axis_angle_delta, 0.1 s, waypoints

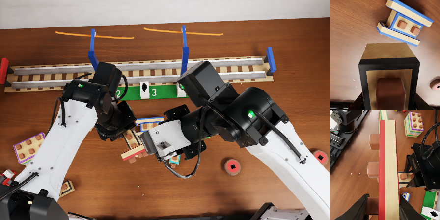R 185 31 318, -8 67 -73, 89 38 25, 26. L 270 121 158, -2 -28 -96, 47 -85 23, 32. Camera 29 22 899, 37 -1 -93, -4 -100 0

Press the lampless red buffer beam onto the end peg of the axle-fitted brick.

right position: -1.2 0.3 -4.2; rotation: -0.65 0.69 0.33 7.7; gripper: 0.0
left position: 0.2 0.2 -0.6; rotation: 0.71 0.57 0.41 1.5; gripper: 0.0
